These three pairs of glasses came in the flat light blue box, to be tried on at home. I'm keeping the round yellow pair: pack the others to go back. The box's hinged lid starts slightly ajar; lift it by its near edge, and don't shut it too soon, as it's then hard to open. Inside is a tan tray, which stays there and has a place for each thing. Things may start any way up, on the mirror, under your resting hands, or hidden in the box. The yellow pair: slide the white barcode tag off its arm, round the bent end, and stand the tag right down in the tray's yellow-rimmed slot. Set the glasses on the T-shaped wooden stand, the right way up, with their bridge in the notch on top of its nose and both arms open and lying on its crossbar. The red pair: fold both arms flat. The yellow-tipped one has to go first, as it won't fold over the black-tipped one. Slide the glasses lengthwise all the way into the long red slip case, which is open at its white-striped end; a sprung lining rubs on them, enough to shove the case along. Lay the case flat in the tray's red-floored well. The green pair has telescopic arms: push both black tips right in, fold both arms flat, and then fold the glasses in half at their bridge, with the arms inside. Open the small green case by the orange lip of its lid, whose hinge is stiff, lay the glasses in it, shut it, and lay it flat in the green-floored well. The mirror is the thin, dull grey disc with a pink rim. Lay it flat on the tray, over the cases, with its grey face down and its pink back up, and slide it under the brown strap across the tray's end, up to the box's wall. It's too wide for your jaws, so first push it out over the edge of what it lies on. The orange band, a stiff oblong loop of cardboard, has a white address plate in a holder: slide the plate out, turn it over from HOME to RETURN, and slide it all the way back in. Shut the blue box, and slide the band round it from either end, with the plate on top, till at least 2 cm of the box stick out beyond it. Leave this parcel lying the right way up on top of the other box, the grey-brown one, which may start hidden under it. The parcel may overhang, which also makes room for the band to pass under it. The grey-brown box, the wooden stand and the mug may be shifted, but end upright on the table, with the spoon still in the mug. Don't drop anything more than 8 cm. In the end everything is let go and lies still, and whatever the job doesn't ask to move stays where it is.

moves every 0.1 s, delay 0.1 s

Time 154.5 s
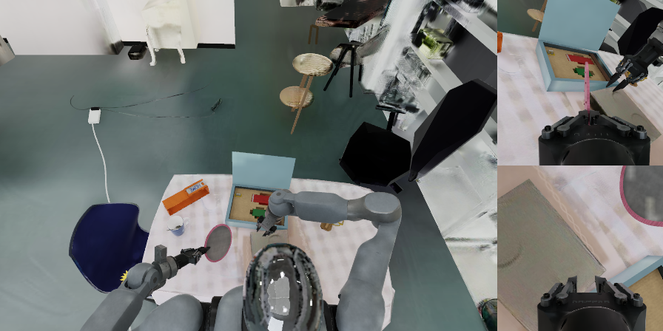C551 R520799382479598504418480554029e612690352 L462774360564552556577463448004e384705235

R545492528517485486500e510482492 L511490533524528527496
R545493527516485486500e512486491 L512493534526529525496
R544493526516484487500 L514495534527529523496
R540494523514486488500 L516501535528529522496
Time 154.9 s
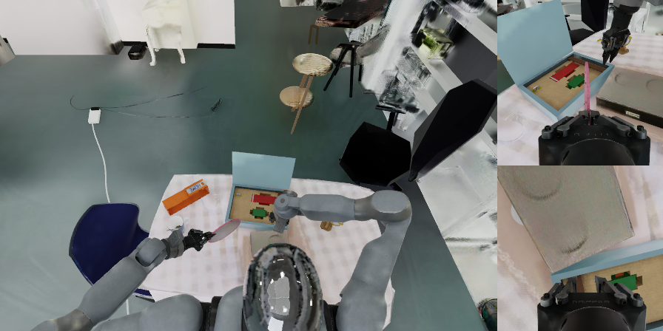C551 R539796395496596526405488528029e615682349 L468771372565557550550517415004e375702259

R534495518512489489500 L518502536529529521496e491488560
R522496513508493493500 L520507539529528519496
R514497507504496496500e507500495 L523512540530528517496
R506498504502498498500e505503497 L526517543529526514496
